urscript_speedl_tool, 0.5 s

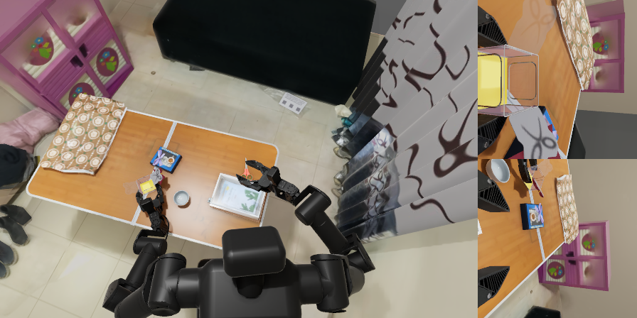R 23 1075 417, -79 32 53, 56 1 83, 69. L -451 1288 397, -42 29 86, 90 1 44, 80. Camera 1317, 1 92 39, 100 -1 0

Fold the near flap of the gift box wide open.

speedl(in_tool([0.000, 0.000, 0.000, 0.00, 0.00, 0.00]), a=5) # right
rq_move(89) # right
speedl(in_tool([0.001, 0.000, -0.002, 0.00, 0.00, -0.01]), a=5) # left
rq_move(24) # left
